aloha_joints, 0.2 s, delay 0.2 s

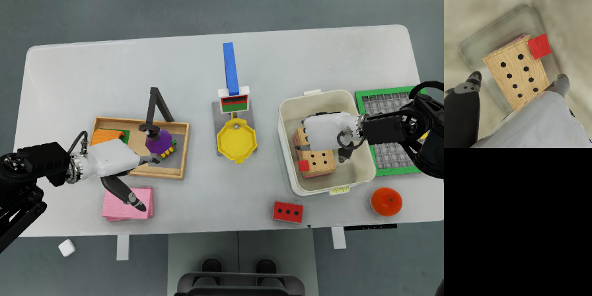R joints 88 -32 -35 60 -128 -38 34, 427 -214 32, 10 -5 -99, 30 95 -1, 91, tips 58 64 226, 67 179 212, 11 109 168, -6 123 161, -22 138 155. L joints -69 70 -14 -108 83 -36 -9, 298 211 133, -34 -35 -87, 94 -16 -30, 92, tips -67 62 228, -74 178 214, -16 105 170, 1 120 164, 17 134 159. Camera 160 -10 869, 29 5 -96, 1 -100 -5
[-1.199, 1.224, -0.236, -1.890, 1.454, -0.633, -0.158, 0.97, -0.067, 0.062, 0.228, -0.074, 0.178, 0.214, -0.016, 0.105, 0.170, 0.001, 0.120, 0.164, 0.017, 0.134, 0.159, 1.536, -0.567, -0.609, 1.054, -2.238, -0.661, 0.597, 0.96, 0.058, 0.064, 0.226, 0.067, 0.179, 0.212, 0.011, 0.109, 0.168, -0.006, 0.123, 0.161, -0.022, 0.138, 0.155]

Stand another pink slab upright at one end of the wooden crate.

[-1.199, 1.224, -0.236, -1.890, 1.454, -0.633, -0.158, 1.00, -0.066, 0.062, 0.229, -0.074, 0.177, 0.215, -0.016, 0.105, 0.170, 0.001, 0.120, 0.164, 0.017, 0.134, 0.159, 1.719, -0.881, -0.612, 1.458, -2.137, -0.413, 0.484, 0.42, 0.037, 0.088, 0.228, 0.046, 0.159, 0.225, 0.011, 0.109, 0.168, -0.006, 0.123, 0.161, -0.022, 0.138, 0.155]
